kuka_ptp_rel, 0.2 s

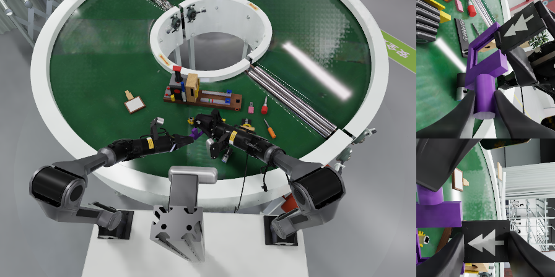R joints 30 90 -40 -48 -41 -50, 313 -1 183, 52 83 -22, 21 12 97, 41. L joints -19 84 -31 71 -48 -106, 262 41 142, 36 -87 -33, -28 -44 86, 18. Camera -145 -39 921, 47 1 -88, 4 -100 1

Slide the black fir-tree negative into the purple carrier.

R: PTP_REL {A1 0.00, A2 0.18, A3 0.55, A4 0.62, A5 -0.50, A6 -0.85}
R: GRIP(0.0)
L: PTP_REL {A1 -0.06, A2 -0.02, A3 0.11, A4 -0.06, A5 -0.06, A6 0.04}
L: GRIP(0.0)
